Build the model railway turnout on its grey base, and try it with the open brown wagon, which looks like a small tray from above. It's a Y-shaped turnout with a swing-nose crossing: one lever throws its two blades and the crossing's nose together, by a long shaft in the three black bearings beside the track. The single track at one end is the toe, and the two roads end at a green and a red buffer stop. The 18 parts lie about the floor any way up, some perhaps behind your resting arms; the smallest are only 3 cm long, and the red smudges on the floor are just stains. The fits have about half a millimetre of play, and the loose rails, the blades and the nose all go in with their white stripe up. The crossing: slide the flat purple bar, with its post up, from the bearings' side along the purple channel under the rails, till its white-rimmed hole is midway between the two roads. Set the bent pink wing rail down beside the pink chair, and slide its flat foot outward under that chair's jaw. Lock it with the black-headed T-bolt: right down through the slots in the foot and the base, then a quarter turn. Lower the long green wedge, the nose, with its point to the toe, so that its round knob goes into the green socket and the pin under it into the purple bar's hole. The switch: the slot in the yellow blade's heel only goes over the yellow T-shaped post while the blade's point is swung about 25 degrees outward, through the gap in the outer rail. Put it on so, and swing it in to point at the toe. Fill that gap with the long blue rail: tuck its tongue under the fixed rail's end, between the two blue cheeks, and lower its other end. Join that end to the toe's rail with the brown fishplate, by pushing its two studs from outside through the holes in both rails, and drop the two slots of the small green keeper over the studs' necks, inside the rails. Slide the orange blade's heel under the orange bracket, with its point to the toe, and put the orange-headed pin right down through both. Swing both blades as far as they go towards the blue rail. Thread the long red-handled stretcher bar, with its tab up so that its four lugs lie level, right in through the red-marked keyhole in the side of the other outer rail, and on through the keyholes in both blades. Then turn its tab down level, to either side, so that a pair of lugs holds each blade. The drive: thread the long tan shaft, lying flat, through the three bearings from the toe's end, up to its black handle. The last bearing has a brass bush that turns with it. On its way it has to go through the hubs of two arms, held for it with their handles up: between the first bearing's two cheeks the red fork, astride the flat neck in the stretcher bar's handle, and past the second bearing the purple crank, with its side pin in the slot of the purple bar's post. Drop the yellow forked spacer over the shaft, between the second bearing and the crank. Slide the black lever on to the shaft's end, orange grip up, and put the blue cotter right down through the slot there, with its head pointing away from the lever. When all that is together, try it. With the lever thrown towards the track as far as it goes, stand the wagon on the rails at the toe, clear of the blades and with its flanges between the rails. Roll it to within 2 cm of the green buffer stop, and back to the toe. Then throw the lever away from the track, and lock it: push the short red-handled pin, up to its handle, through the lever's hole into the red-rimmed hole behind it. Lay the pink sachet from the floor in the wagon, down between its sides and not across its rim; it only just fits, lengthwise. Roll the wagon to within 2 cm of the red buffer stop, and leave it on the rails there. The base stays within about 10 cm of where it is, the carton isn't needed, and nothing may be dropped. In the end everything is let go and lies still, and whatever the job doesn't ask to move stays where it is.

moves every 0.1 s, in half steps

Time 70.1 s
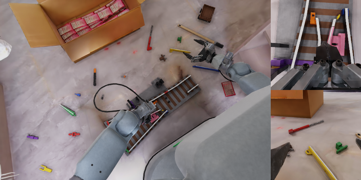C576 R569751380426528561564502577101e641672266 L514752290535589529566498425002e445642201

L449436534497482505522
L443454530497482505518
L463470521499488504505
L460478522499490502500
L448478521496488502500
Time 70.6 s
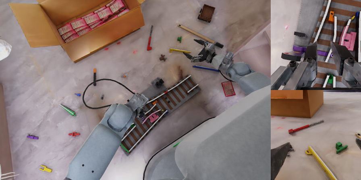C576 R569751380426528561564502577101e641672266 L503744295529591529575498434021e442638200

L423478531496484507500
L448486521498488503500e483478511
L446492520499490504500
L439496517495488504500
L422494525495484504500
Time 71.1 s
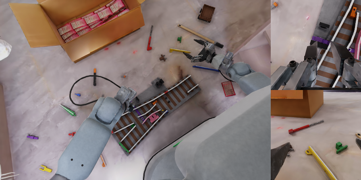C576 R569751380426528561564502577101e641672266 L489742300523593529582497443021e439634203

L445496519498490506500
L448504514497490505500
L441506517496488502500
L420506527497484505500
L450502518498490503500
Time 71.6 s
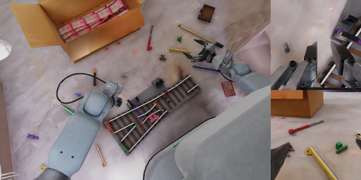C576 R569751380426528561564502577101e641672266 L474743305517594529588499452021e436630207

L453508517498490503500
L445518519496486502500e493492526
L427522524495482504500e492492531
L450512518498488503500
L457520515498488503500
